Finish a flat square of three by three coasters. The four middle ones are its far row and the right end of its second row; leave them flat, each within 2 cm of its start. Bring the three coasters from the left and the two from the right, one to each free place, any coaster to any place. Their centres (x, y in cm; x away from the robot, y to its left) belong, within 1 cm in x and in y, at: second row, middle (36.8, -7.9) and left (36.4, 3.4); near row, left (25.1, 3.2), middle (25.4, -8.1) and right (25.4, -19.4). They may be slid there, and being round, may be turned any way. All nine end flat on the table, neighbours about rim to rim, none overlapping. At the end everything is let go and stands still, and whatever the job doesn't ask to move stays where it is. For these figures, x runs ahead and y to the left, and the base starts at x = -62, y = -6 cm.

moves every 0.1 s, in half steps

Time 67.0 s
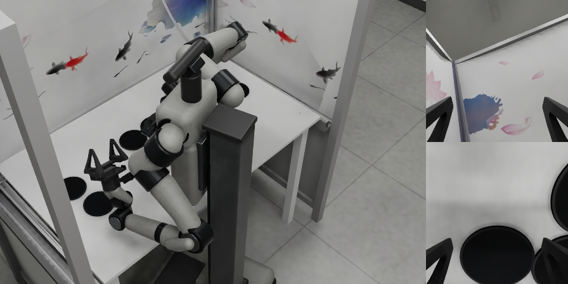C546 R451883621492599489419500559090e517779647 L415801538484414548552534579090e488837479

R493494486
R485492485
R489492483
R491494482
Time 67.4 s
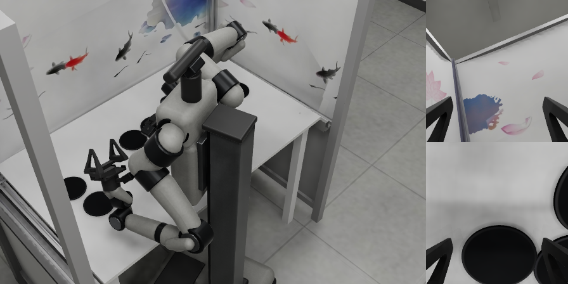C546 R451883620492599489420500559090e517779647 L415801538484414548552534579090e488837479

R493494486
R494496489
R496498493
R498498496
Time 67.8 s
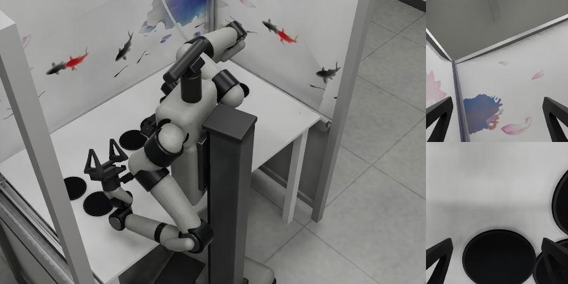C546 R450882619491599488419500559090e517779648 L415801538484414548552534579090e488837479

hold
hold
hold
hold
R481500499498504501500
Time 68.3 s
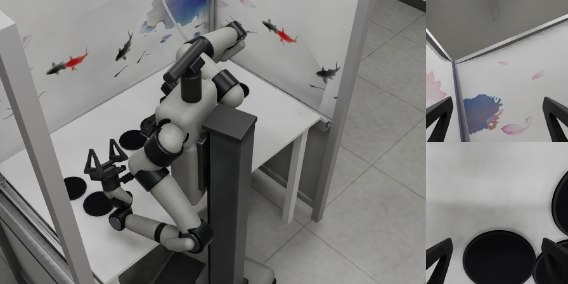C546 R450882619491599487419500559090e516780648 L415801538484414548552534579090e488837479

R462500497496510502500
R431500498496518505500
R420504499496524505500
R394504488494530506500
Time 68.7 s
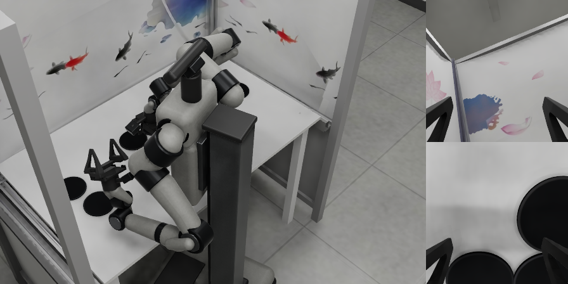C546 R435880619485598486428499569090e510788647 L415801538484414548552534578090e488837479

R383506476491532505500e424584484
R374504467490534507500e415590473
R369498467493534508500
R369494466495534507500
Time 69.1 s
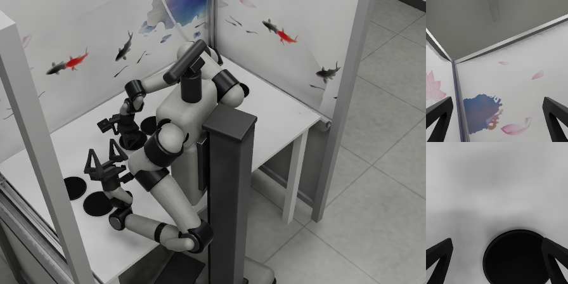C546 R409879615475596487447498585090e494805641 L415801538484414548552534578090e488837479

R380504453493534504500
R383508442493532504500
R383506438495532503500
R391508431497530499500
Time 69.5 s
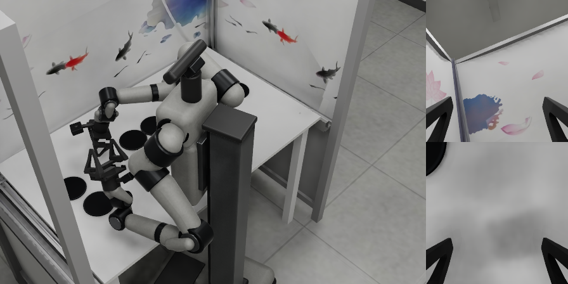C546 R385880606469595491468498595090e475820626 L415801538484414548552534578090e488837479

R398510427496528497500
R424516429497520495500e414508410
R448522437500514491500e430494424
R473522453500508491500
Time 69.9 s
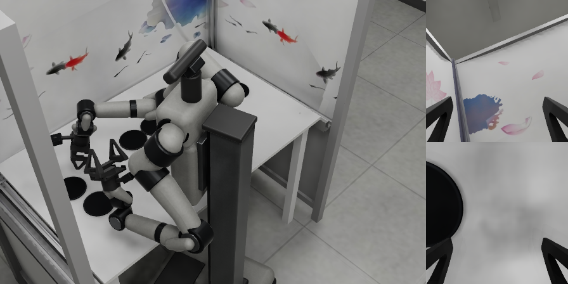C546 R371884594472596495481500598090e460822609 L415801538484414548552534578090e488837479

R482516471500504496500
R492508484
R502508499
R505506504
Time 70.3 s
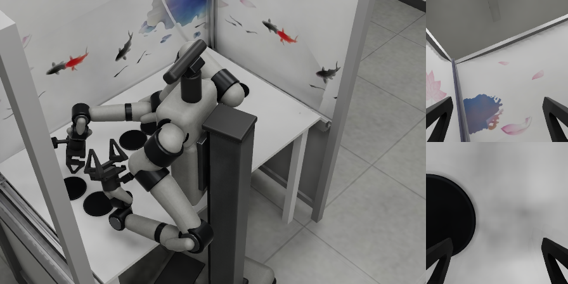C546 R369884590473596494482501598090e456822605 L415801538484414548552534579090e488837479

R505508504
R505506504
R505506504
R504506503
R503506501
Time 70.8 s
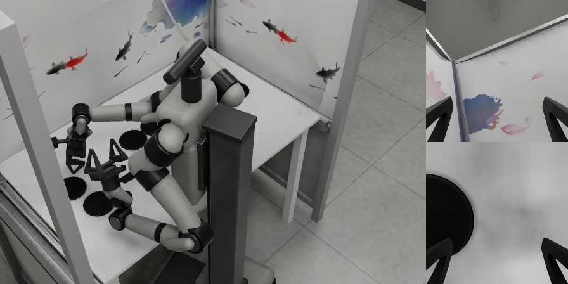C546 R369884591473596495482500598090e456822605 L415801538484414548552534579090e488837479

R503504501
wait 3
B500503506
B500505511
B500506516
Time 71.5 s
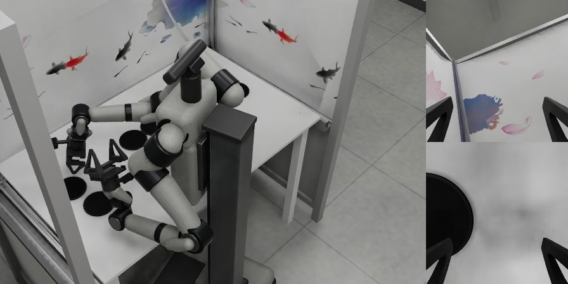C546 R369885590473596495482500598090e456822605 L415801537484414548552534579090e488837478

B499507516
B499508519
B499508519
B499508518
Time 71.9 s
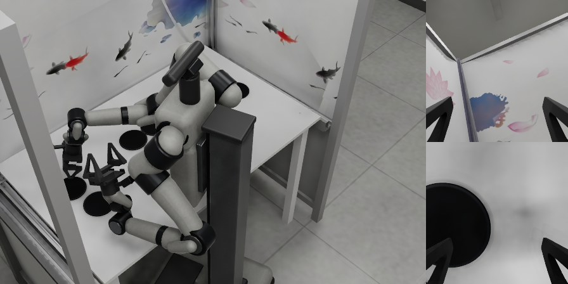C546 R366885584473596494478500598090e453822602 L414801533482414547548534581090e489837477

B499508518
B500508518
B500509518
B500509518
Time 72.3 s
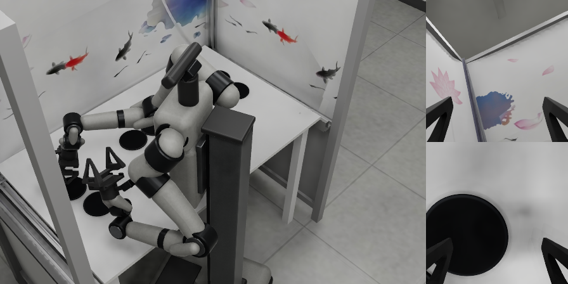C546 R364885578474596493474500597090e450822599 L414801528480414547545534582090e491837475

B499509518
B499508518
B499508518
B500508518
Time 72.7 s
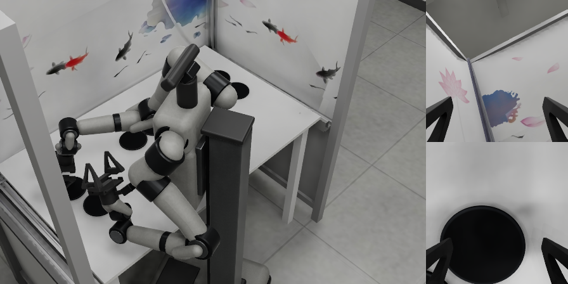C546 R362885571474596492471500596090e447822596 L414801524478414546542534584090e493837474

B500508518
B500506513
B499505508
hold
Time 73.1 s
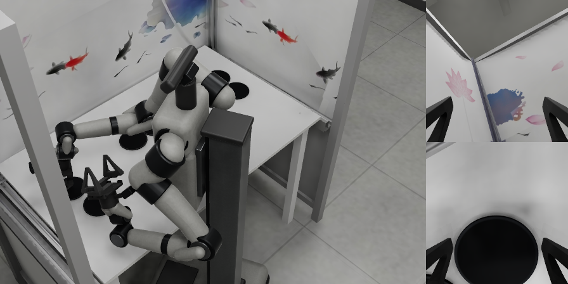C546 R361885566474596491468500595090e445822593 L414801520477414545540534585090e494837472

hold
hold
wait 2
R490510497
R483518493
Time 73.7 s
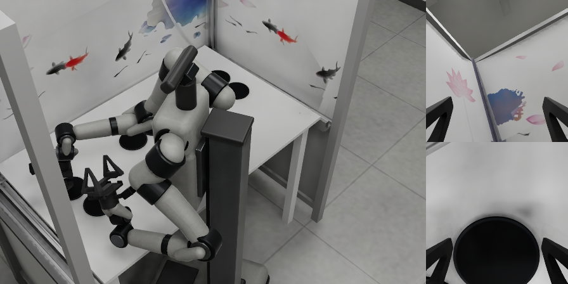C546 R360887566475596492468500595090e444821592 L414801520477414545540534585090e494837472

R481518494
R482508491
R485508493
R490512495
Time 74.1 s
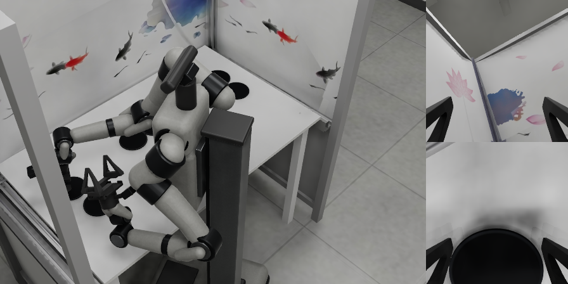C546 R358890566475596492468500595090e442819590 L414801520477414545540534585090e494837472

R492510496
R492508496
R492510496
R495508498
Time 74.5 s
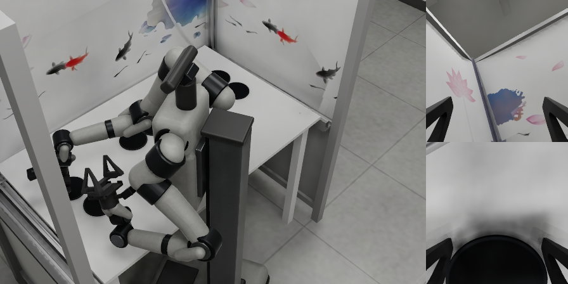C546 R357892565475596492468500595090e441818590 L414801520477414545540534585090e494837472

R497502497
R495498498
R495498498
R497498499
R496498499
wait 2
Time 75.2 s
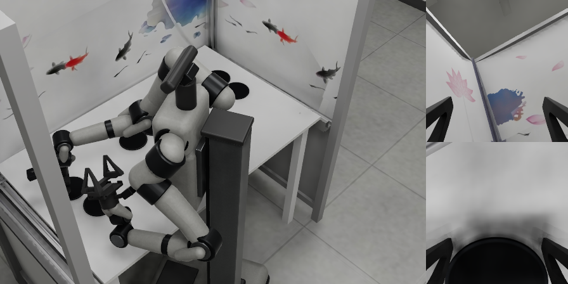C546 R357892565474596491468500595090e441818589 L414801520477414545540534585090e494837472

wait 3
R505506502
R510510503
R517512505
R523516505
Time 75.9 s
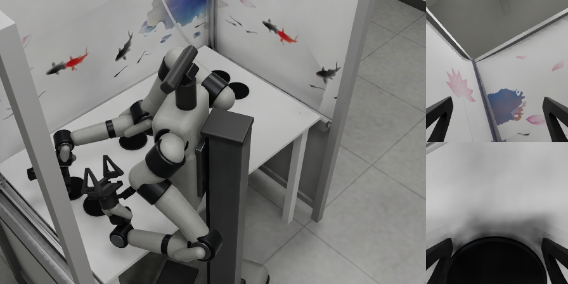C546 R357893566473596491468500595090e442819591 L414801520477414545540534585090e494837472

R531516508502490499500
R537518508501480497500
R546520518501474496500
R550518529502472495500
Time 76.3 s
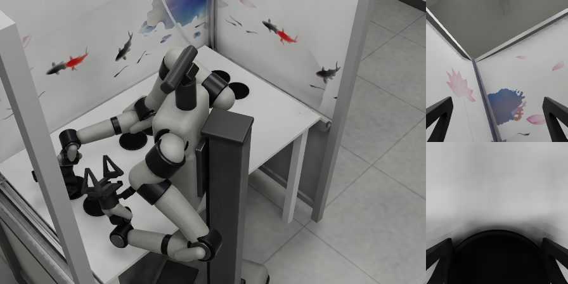C546 R361893566473595486455500589090e445820597 L414801520477414545540534585090e494837472

R555516536503476497500
R555518542502480495500
R557518542502486495500
R557516542504492494500
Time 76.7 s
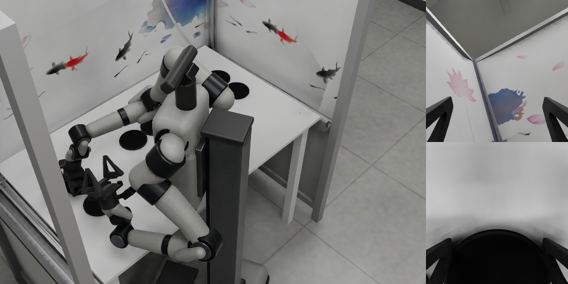C546 R368893570474595483443499582090e450818608 L414801520477414545539534586090e494837472

R556516540504498494500
R557518535502502493500
R559518535502506493500
R560518534504510492500
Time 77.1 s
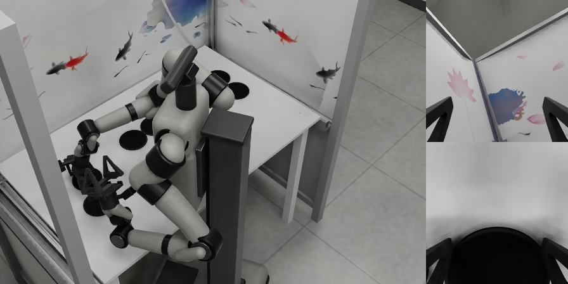C546 R375892575474595483443499582090e457819614 L414801520477414545539534586090e495837472

R563520535504512492500
R564520533502512493500
R565520530502512493500
R565518528502512493500
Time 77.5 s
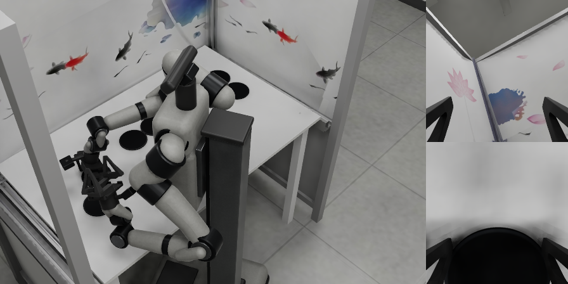C546 R382892580472595485449499586090e465822617 L414801519477414545539534586090e495837472

R565518528501512491500
R564518527501512491500
R564518525502510493500
R565516522502508493500
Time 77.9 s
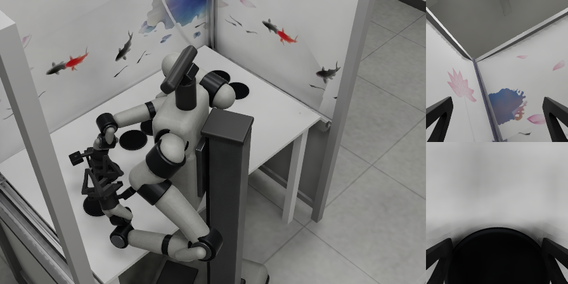C546 R390893584471595487456499590090e473825620 L414801519477414545539534586090e495837472

R567516523501506491500
R565516524502504493500
R567516521502502493500
R565516522502502493500
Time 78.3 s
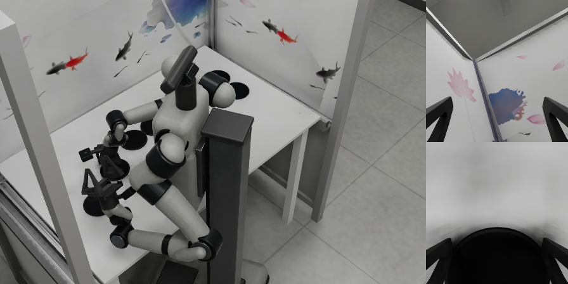C546 R398893588471595487458499591090e482825623 L414801519477414545539534586090e495837472

R563516523502500493500
R563514523502500493500
R565514522502498493500
R562512521502496493500
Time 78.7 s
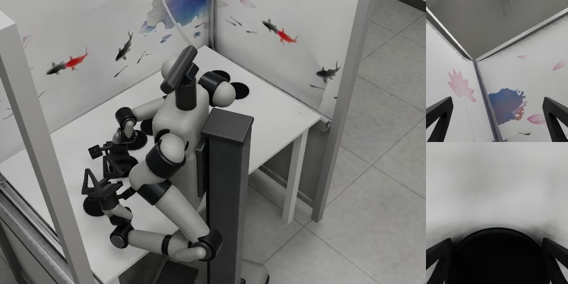C546 R406893592472595488457499590090e489822627 L414801519477414545539534586090e495837472

R560512522502496493500
R561512523500494494500e541476522
R562512521500492494500
R562512521500492494500
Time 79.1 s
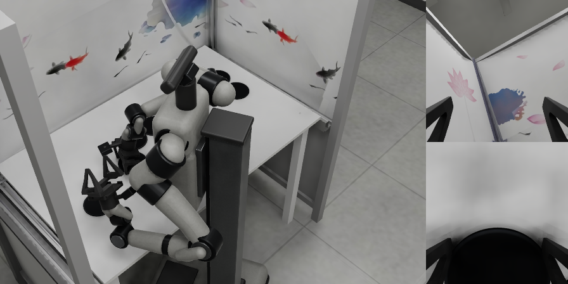C546 R414893596473595487453499588090e495816632 L414801519477414545539534586090e495837472

R558510520501492496500
R558510522500490494500
R557510523500488494500
R550506523502490495500
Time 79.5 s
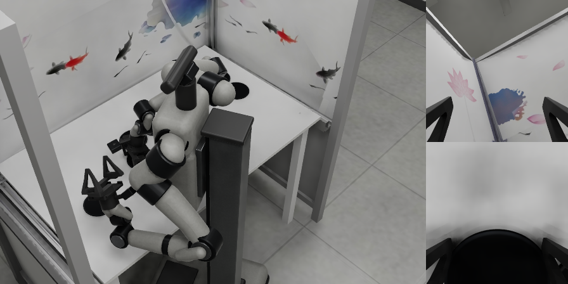C546 R422893601474595485447499585090e500808637 L414801519477414545539534586090e495837472

R541508514502494495500e505456520
R537508510501494496500e500458517
R537508515500494494500
R536508517502494493500
